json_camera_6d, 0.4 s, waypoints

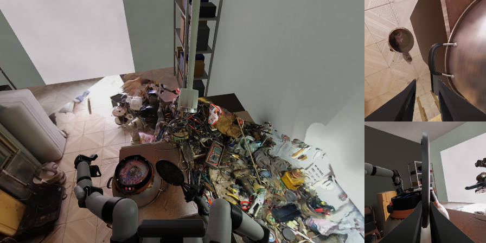R 1 362 1020, -73 -68 3, 48 -49 73, 10. L -561 356 1166, 26 56 79, 96 -12 -23, 30. Camera 1200, 3 -70 -71
{"right": {"position": [0.001, 0.362, 1.020], "rotation": [0.486, -0.549, -0.681, 0.477, -0.486, 0.732], "gripper": 0.010}, "left": {"position": [-0.561, 0.356, 1.166], "rotation": [0.034, -0.820, 0.572, 0.965, -0.122, -0.233], "gripper": 0.030}}

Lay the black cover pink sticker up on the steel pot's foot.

{"right": {"position": [-0.035, 0.311, 1.013], "rotation": [0.302, -0.282, -0.911, 0.477, -0.782, 0.400], "gripper": 0.000}, "left": {"position": [-0.561, 0.356, 1.166], "rotation": [0.035, -0.819, 0.573, 0.965, -0.121, -0.232], "gripper": 0.030}}
